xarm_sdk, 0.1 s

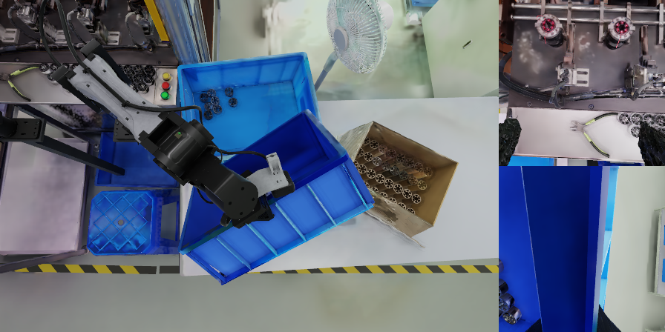R -289 -602 312, -35 -63 -69, -80 -19 58, 14. L 276 272 320, 48 1 -88, 1 -100 -1, 94. Camera -298 -542 851, 20 -4 -98, -1 -100 4
right.set_servo_cartesian([-288.9, -602.0, 311.6, 140.3, -25.7, -56.7])
right.set_gripper_position(123)
left.set_servo_cartesian([276.1, 272.5, 319.8, -179.2, -28.8, 0.0])
left.set_gripper_position(850)

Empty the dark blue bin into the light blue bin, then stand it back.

right.set_servo_cartesian([-226.5, -635.0, 392.0, 124.2, -30.3, -37.0])
right.set_gripper_position(0)
left.set_servo_cartesian([276.1, 272.5, 319.8, -179.2, -28.8, 0.1])
